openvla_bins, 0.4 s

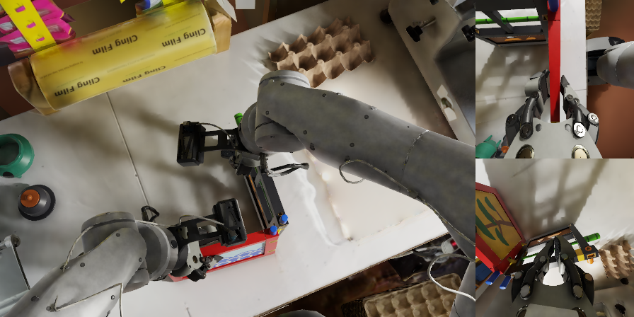R -6 2 951, -29 28 91, 4 -95 30, 0. L -43 160 905, 50 12 86, 28 91 -29, 19. Camera 1063, 0 -30 -95

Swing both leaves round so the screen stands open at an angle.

135 116 132 128 128 128 0 124 123 130 129 126 121 9
